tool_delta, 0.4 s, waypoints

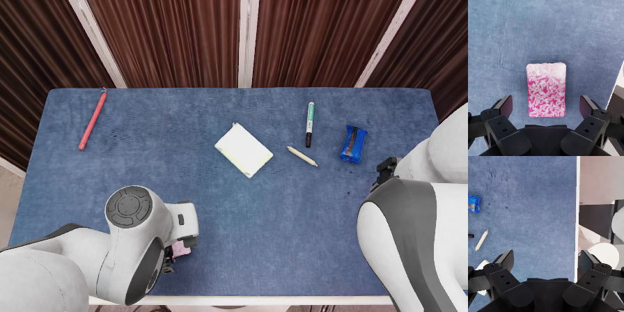R 257 573 141, 0 100 -2, -4 -2 -100, 85. L -154 822 136, 0 100 0, 21 0 -98, 85. Camera 884, 1 91 40, 100 -1 0

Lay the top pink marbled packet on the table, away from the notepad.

L501501517500500496500
